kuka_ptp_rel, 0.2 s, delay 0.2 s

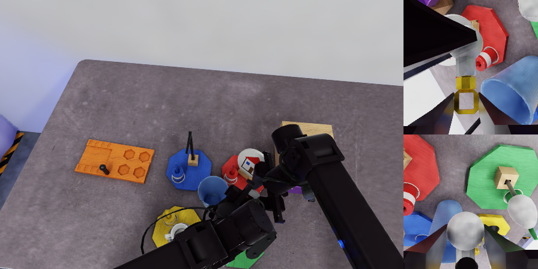R joints 19 120 113 -81 -23 103, 367 -106 137, -12 39 -91, -99 -13 7, 39. L joints -56 111 93 -34 -32 75, 356 -51 167, 73 -13 -67, -56 44 -70, 25. Camera 152 -4 782, 51 7 -86, 12 -99 -1

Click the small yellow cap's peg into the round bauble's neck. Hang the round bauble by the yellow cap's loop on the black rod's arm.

R: PTP_REL {A1 0.02, A2 0.10, A3 0.22, A4 -0.29, A5 0.38, A6 0.01}
R: GRIP(56.5)
L: PTP_REL {A1 -0.14, A2 0.23, A3 0.04, A4 -0.01, A5 -0.36, A6 0.07}
L: GRIP(14.8)
